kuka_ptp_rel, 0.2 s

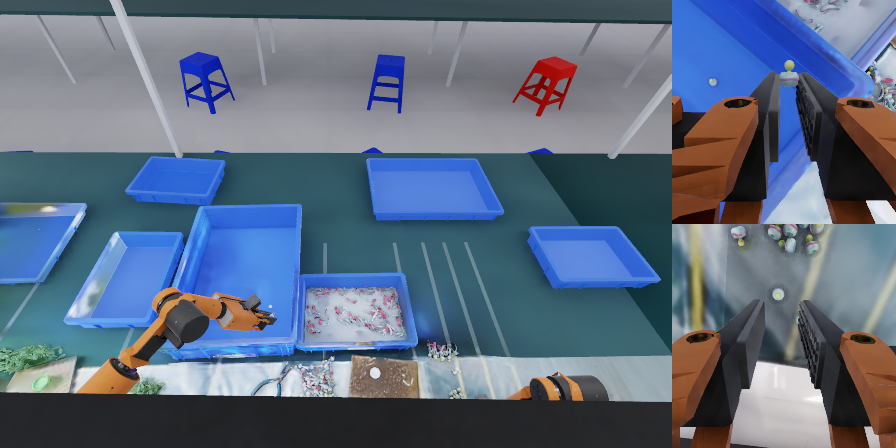R joints 86 -76 -91 -99 14 94 -9, 200 -350 76, 0 1 -100, 21 -98 -1, 23. L joints -87 -85 127 -109 -9 74 9, 437 165 163, 32 -39 -86, -73 -68 4, 10. Torso joints 160. Base. Camera 52 -2 971, 67 -1 -74, 1 -100 2

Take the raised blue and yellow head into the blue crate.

R: PTP_REL {A1 0.47, A2 -0.16, A3 -1.23, A4 4.06, A5 -0.82, A6 -3.56, A7 0.21}
R: GRIP(24.3)
L: PTP_REL {A1 -4.76, A2 0.12, A3 -2.42, A4 4.89, A5 -0.13, A6 2.70, A7 -3.57}
L: GRIP(0.0)
